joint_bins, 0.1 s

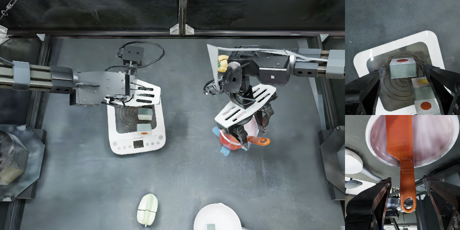R joints -20 10 13 17 91 30, 33 -168 136, -40 -29 -87, 61 -79 -2, 48. L joints 16 10 26 -155 -50 97, 165 126 64, 34 -4 -94, -11 -99 0, 55. Camera -200 22 823, 39 0 -92, 1 -100 0

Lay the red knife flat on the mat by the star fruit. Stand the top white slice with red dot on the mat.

128 128 128 128 128 128 201 128 128 128 128 128 128 234
